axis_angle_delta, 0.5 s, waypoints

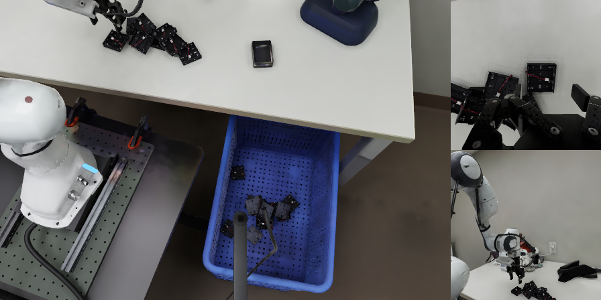R 422 66 79, 0 -1 -100, 8 100 -1, 78. Camera -152 -481 831, 37 12 -92, 30 -95 0

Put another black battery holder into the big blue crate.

position: 0.1 0.0 -6.8; rotation: 0.71 0.70 0.00 0.4; gripper: 6.8
